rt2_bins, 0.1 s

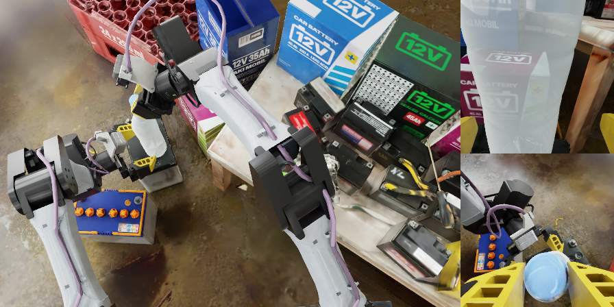R 462 170 186, 8 75 -66, 99 -14 -5, 30. L 456 206 -43, 45 -89 -10, -89 -45 10, 94. Camera 69 0 892, 35 -2 -94, -6 -100 0

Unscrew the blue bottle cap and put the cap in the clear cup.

0 125 120 129 125 131 121 203 125 134 130 128 128 130 1
